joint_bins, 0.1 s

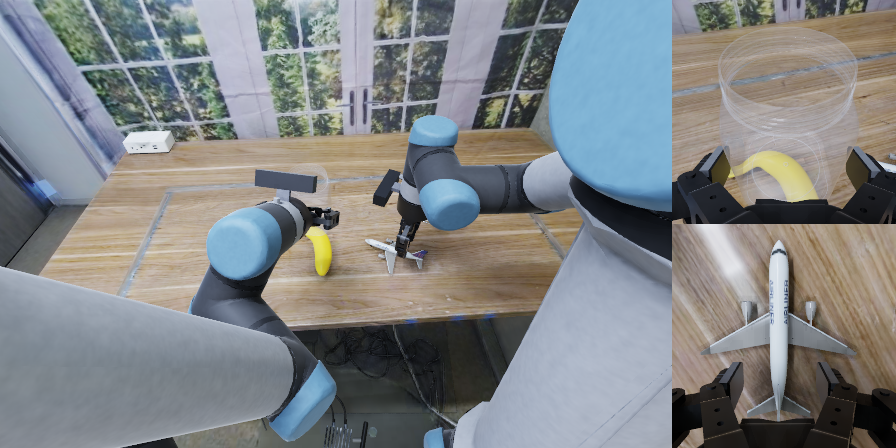R joints -183 -78 127 -139 -90 -62, 456 -141 55, 1 0 -100, 86 -52 1, 54. L joints -231 -87 152 -205 -62 -22, 458 82 178, 79 -22 -58, -27 -96 0, 85. Camera -2 55 616, 69 -5 -72, -8 -100 -1

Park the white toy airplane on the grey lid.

128 129 128 127 128 128 162 128 128 128 128 128 128 255
